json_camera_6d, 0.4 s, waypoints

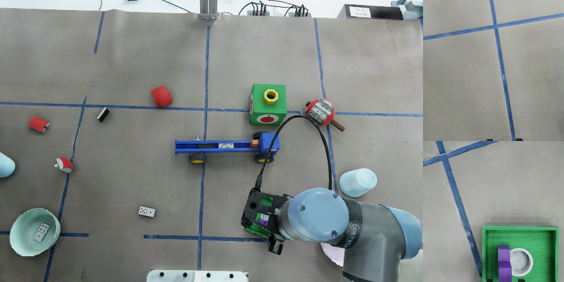R 159 214 698, -1 35 94, 34 -88 33, 29. L -846 -29 620, -4 38 92, 99 17 -3, 26. Camera 807, 1 -35 -94
{"right": {"position": [0.159, 0.214, 0.698], "rotation": [-0.941, -0.321, 0.109, 0.339, -0.882, 0.327], "gripper": 0.029}, "left": {"position": [-0.846, -0.029, 0.620], "rotation": [0.167, -0.908, 0.384, 0.985, 0.169, -0.028], "gripper": 0.026}}

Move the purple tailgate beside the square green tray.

{"right": {"position": [0.151, 0.226, 0.737], "rotation": [-0.941, -0.321, 0.111, 0.339, -0.882, 0.327], "gripper": 0.029}, "left": {"position": [-0.846, -0.029, 0.620], "rotation": [0.167, -0.908, 0.384, 0.985, 0.169, -0.028], "gripper": 0.026}}
